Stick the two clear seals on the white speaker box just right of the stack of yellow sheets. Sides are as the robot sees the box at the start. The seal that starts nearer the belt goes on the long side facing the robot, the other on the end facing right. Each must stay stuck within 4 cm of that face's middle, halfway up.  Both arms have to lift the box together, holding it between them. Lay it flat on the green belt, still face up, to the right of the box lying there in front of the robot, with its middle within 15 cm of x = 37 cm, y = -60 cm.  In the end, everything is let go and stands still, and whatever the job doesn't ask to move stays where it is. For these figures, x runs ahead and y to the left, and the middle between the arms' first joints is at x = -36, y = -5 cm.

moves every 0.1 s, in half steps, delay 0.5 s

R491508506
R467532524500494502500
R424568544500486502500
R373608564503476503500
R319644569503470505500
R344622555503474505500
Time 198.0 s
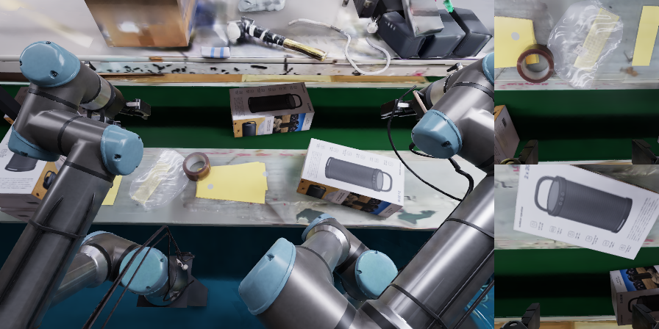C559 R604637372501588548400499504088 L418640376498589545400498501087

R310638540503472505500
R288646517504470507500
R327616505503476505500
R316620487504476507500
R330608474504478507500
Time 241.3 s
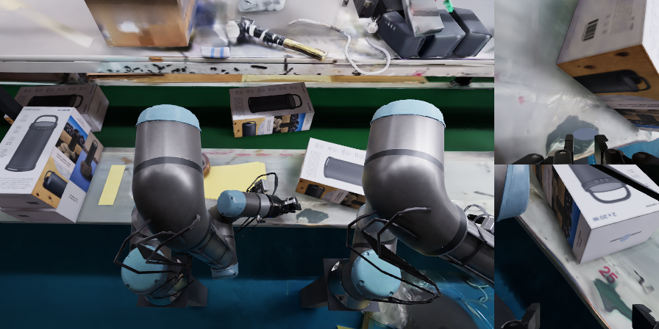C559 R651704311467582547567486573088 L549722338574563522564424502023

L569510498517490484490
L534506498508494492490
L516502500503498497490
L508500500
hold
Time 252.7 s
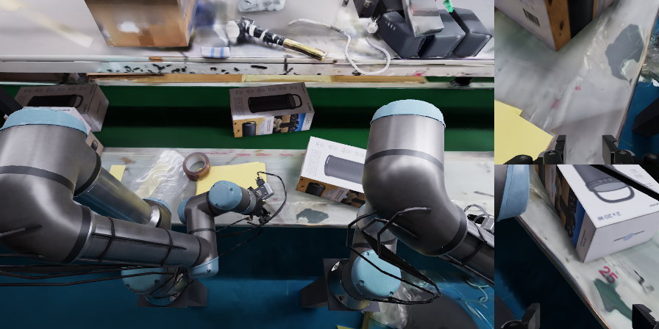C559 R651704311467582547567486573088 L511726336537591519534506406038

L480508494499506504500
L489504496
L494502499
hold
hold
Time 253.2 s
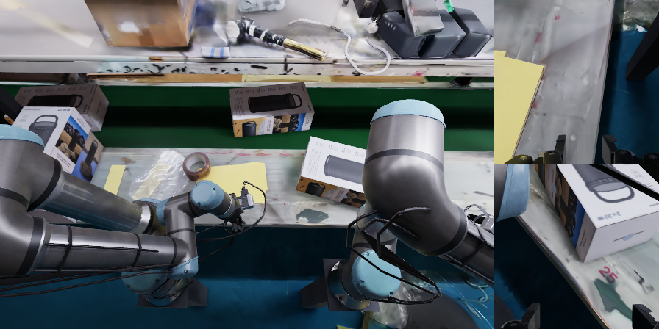C559 R651704311467582547567486573088 L494731331527596512515508402038

hold
hold
hold
L509496502
L531486509501506496500
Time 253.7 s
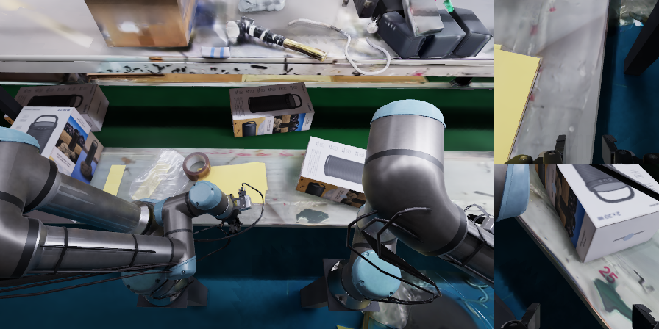C559 R651704311467582547567486573088 L493732331526596512514508401038

L563472524503512493500
L605456545505520486500
L642446570509528484500
L673440597511536479500
L696442627517542476500
L707450657522546472500
L662466631520536479500
L656478649524536478500
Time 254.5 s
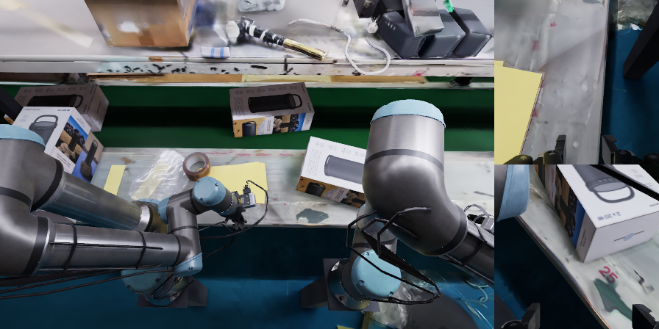C559 R651704311467582547567486573088 L501728334530595511509509401038

L647492663528536477500
L646502684531538476500
L633512693534538478500
L613522687534534480500
L587526662531528484500
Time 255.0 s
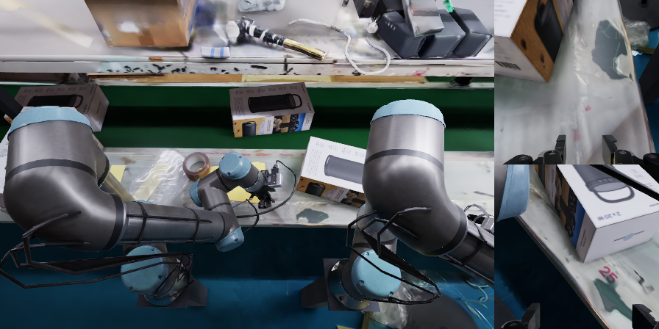C559 R651704311467582547567486573088 L528721353543590511490518402038

L560522626524520488500
L538516582517514492500
L522510548509508496500
L512506524505504497500
L507502511
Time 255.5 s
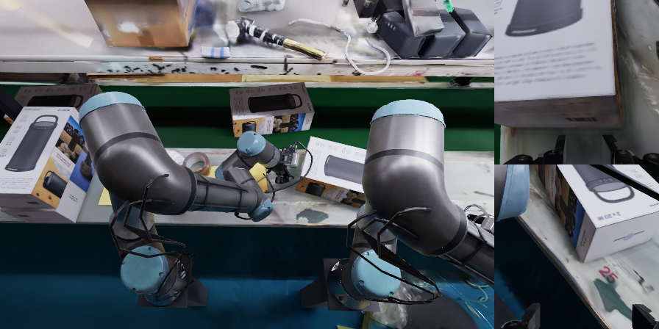C559 R651704311467582547567486573088 L548722379555582516475535410038

L503500505
L503500503
hold
hold
hold
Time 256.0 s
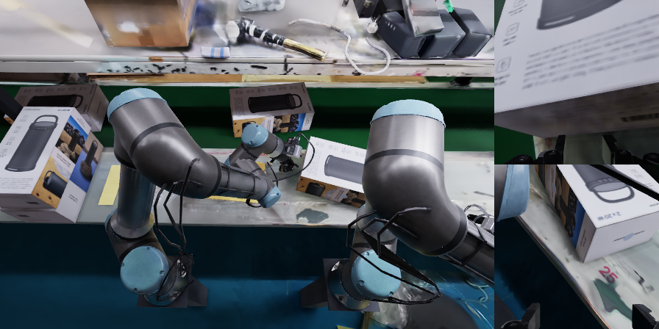C559 R651704311467582547567486573088 L552724389559579518471542414038

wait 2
R505506511501496498500
R514524542504488493500
R521548590511478485500
R519574643518464479500
R506592694523454474500
R481600728528446471500
R476578686524458478500
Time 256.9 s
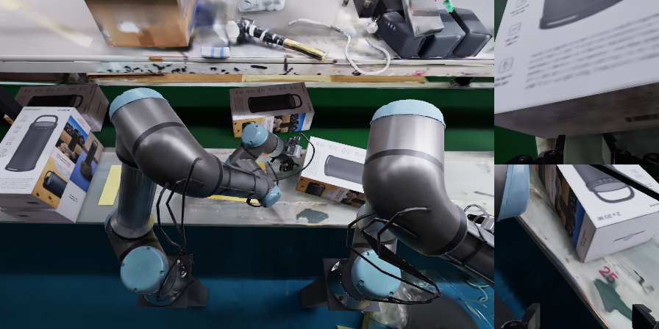C559 R651704312467582547567485573088 L552724390559578518471542414038

R453572686524458480500
R440560666523462482500
R442548637520468487500
R453534597514476491500
R469520559509486494500
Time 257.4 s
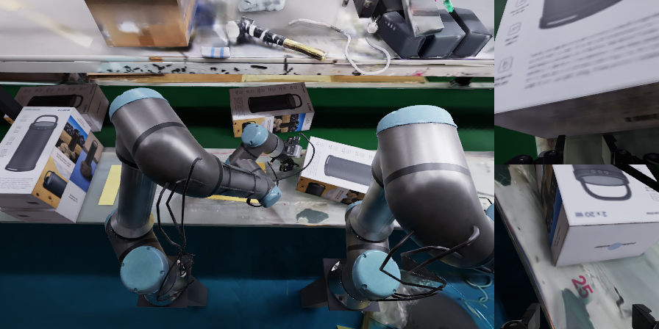C559 R653716336467581548547470583088 L552724390559578518471542414038

R483510531505492497500
R491506514
R496502507
R497502505
hold
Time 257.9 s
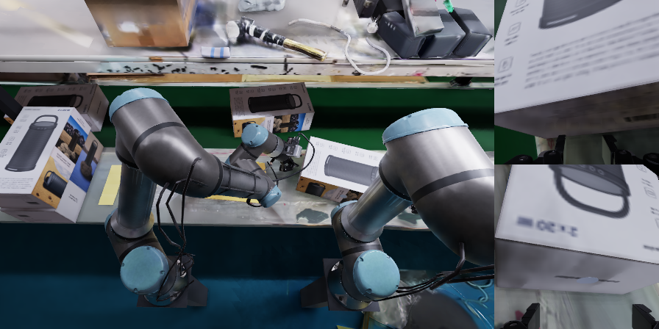C559 R646723357465579550531459586088 L552724390559578518471542414038

hold
hold
hold
hold
R492500500 L511500495500500500540
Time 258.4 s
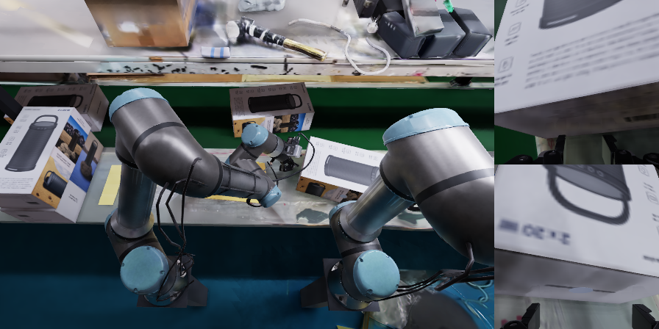C559 R645724359464579551529458586088 L552724390559578518471542414038

R482500502 L521500493500500500540
R476500504 L528500489500500500540
R473498506 L530500489500500500540
R473498508 L530502489500500502540
R475498508 L527504492500500502524
R479498507 L523504493500500502509
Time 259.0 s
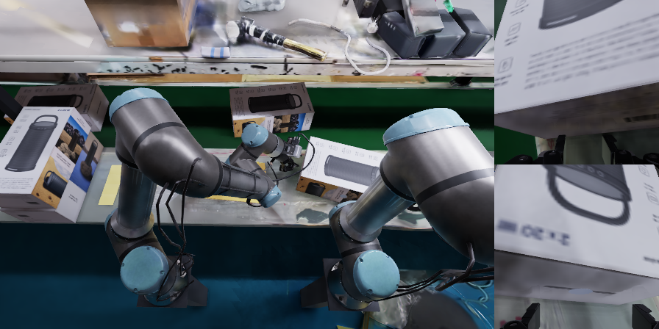C559 R644724359464578551529458586088 L553724389559578518471542414038

R485498506 L517504494500500500510
R487500505 L513500495
R491500504 L511498495
R493500504 L509498496
R492500502 L507498496
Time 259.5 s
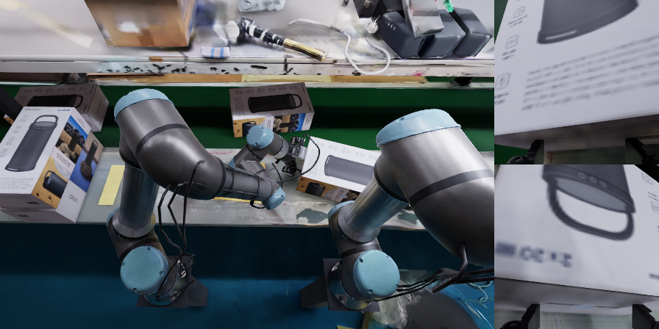C559 R641724360465579551529458586088 L557724388559579519471542414083

R494500501 L507498496
R494488508 L507488503
R493478514 L506476509
R494468518 L507466513
R495460522 L506456517
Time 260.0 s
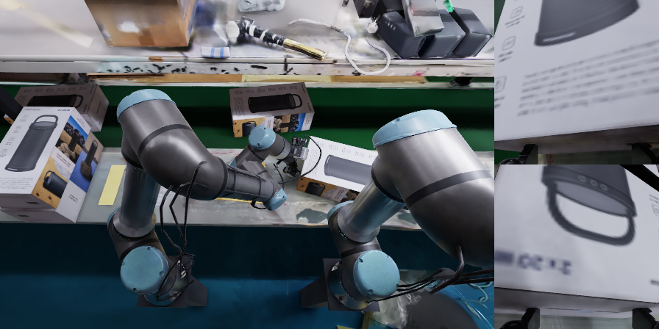C559 R640724360465579551529458586088 L558724388559579519471542414087

R495456524 L508450519
R494464520 L508458515
R495474515 L509468510
R494484510 L507478504
R496490507 L508486500
R495494505 L508488498
R495496503 L508490498
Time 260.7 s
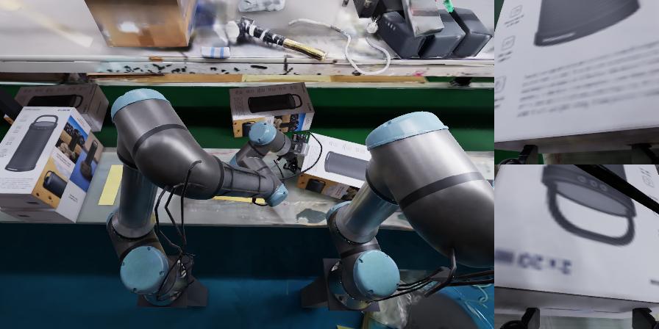C559 R640719362465579550529458586088 L558720391558579519471542414087

R495496503 L508490498
R495498503 L507492496
R495498503 L507492496
R497498503 L507492496
R497498503 L507492496
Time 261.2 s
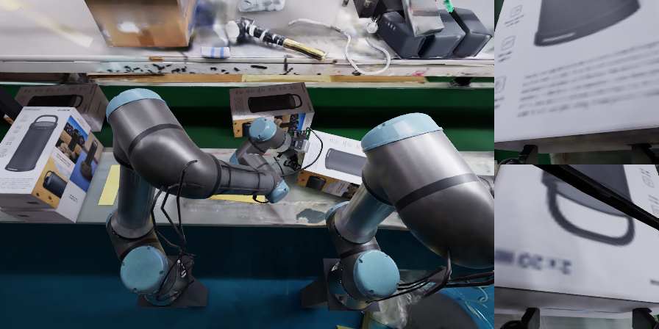C559 R640717363465579550529458586088 L558718391558579519471542414087

R497498503 L507492496
R497498503 L507492496
R495498503 L507492496
R495498503 L507492496
R501492512 L513486503
R507486521 L516480509
R513480528500498502500 L522474515500500498500
R516478533 L525472519
R517476537500496502500 L525470521500498498500
R517476539 L525470521
R517476539 L526470523500496498500
R514480532500496502500 L523476517
R514482534 L523478519
R514484536 L523480519500496498500
R515484540500496502500 L525482521
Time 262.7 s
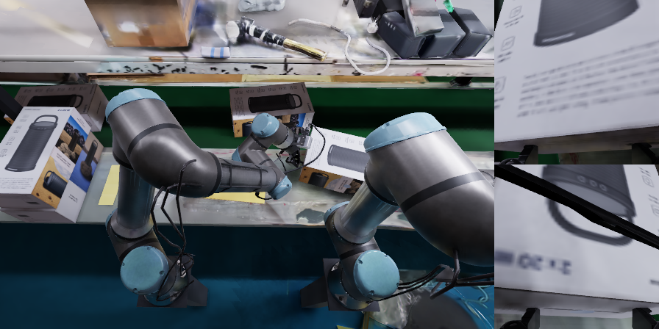C559 R643715367465579550528458586088 L560715394558579520472542414087

R518484541 L526482523
R518484543500494502500 L528482524500496498500
R520484543500494502500 L528482524
R520484543500494502500 L529482526
R514486536 L523486519
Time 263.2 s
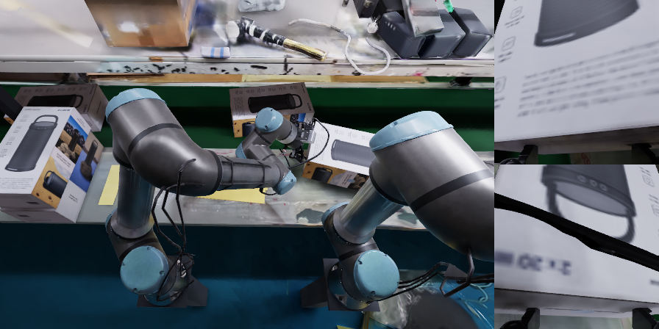C559 R646712372464579549526458587088 L563712398558579521474542413087

R514488536 L523488521500496498500
R515490538500496502500 L523490521
R517492539 L526490523
R518492543500496502500 L528492524500496500500
R521494544 L529492526
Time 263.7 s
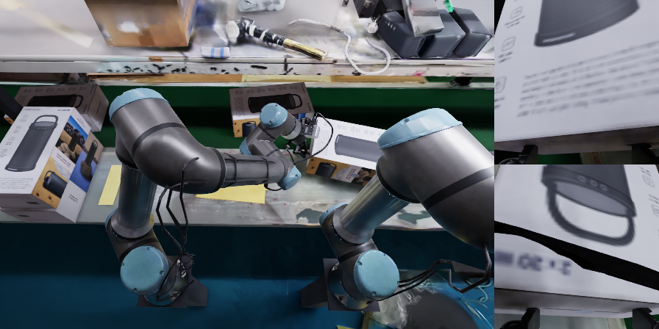C559 R649710378462579548524458587088 L566710402557579522476542413087

R521494544500494502500 L529492526500496500500
R521494544 L529492526
R514494536 L523492521
R515496538 L523494521500496498500
R515498538500496502500 L525496521
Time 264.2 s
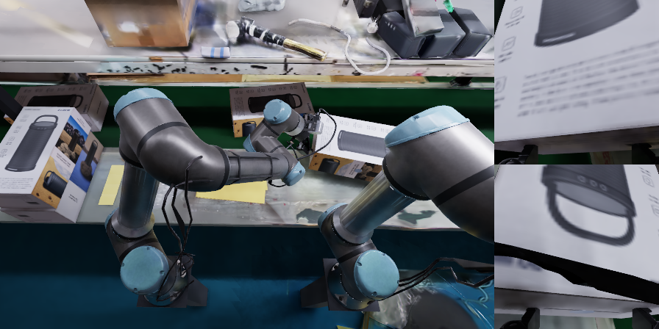C559 R653709383461579548522458588088 L569709405557579523477542412087

R518498541 L526498523
R518500543500494502500 L528498524500496498500
R519500545 L529500526
R519500545 L529500526500496498500
R519502547500494502500 L529500526
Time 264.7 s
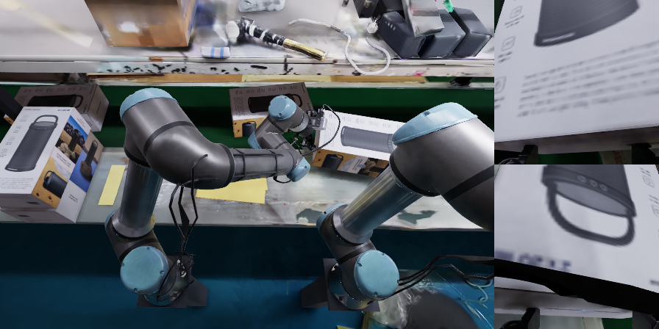C559 R656709389460579547521458588088 L572709409556579524479542412087

R515500538 L523500521
R515502538 L525500521500496498500
R515502538 L525502521
R517504539500496502500 L526504523
R518506543 L528504524500496498500
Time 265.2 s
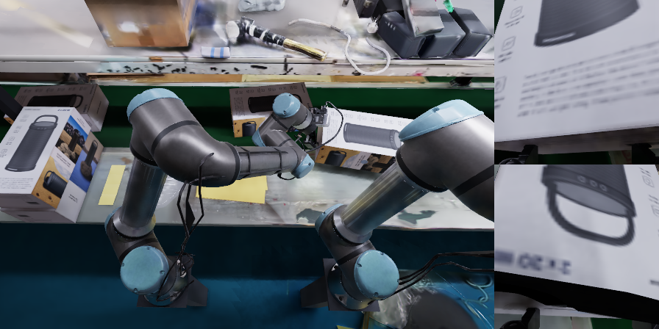C559 R660709395459579546519458589088 L575709413556579526481542411087

R519506545500494502500 L529504526
R519506545 L529504526500496498500
R519506545 L529504526500496498500
R514504536502496501500 L523504521
R515504538 L523504521500496500500
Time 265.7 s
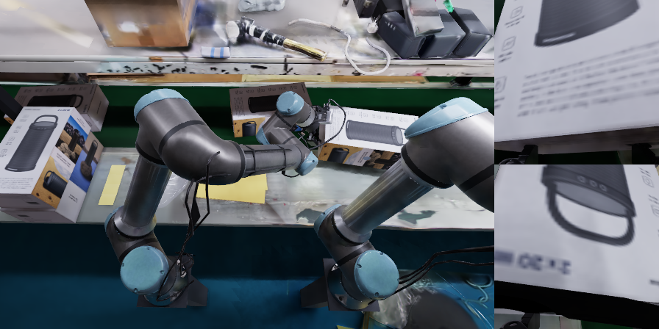C559 R663710400458579545517458589088 L578710417555579527483542411087

R515506538500496502500 L523506521
R516506541500494502500 L526506523500496500500
R516508543 L528506524
R516508543 L529506526500496498500
R519510545500494500500 L529508526
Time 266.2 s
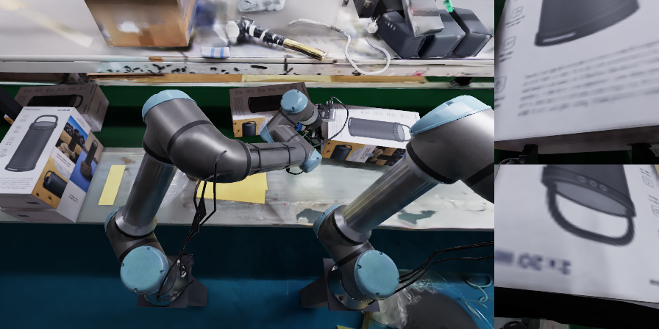C559 R667711406457579544515458589088 L581711420555579528485542410087

R519510545 L529508526500496498500
R514508536 L525506521
R514508536500496502500 L525506521
R514508536 L525506521500496498500
R515508540500494502500 L526506523
